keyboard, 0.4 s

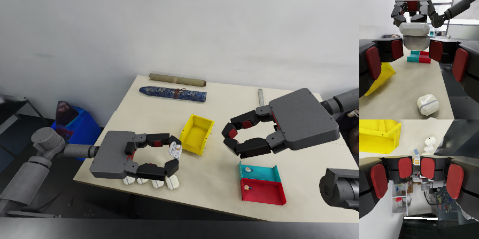R 149 492 342, -83 56 2, -9 -9 -99, 3. L -10 540 313, 100 1 -7, -7 0 -100, 33. Base. Camera 1439, -1 74 67, 100 1 0

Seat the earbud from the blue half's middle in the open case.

R> a80 r31 s25 k5 e1 j19 x3 L> x10
